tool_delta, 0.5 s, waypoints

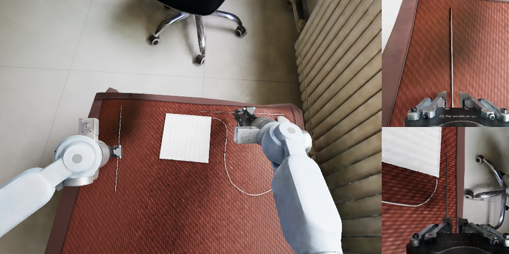R 151 757 395, -21 72 66, 3 -67 74, 10. L -249 779 264, -2 93 36, 100 0 5, 22. Camera 801, 0 91 41, 100 0 0

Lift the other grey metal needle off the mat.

R500500500500500500501 L506503495499501499501
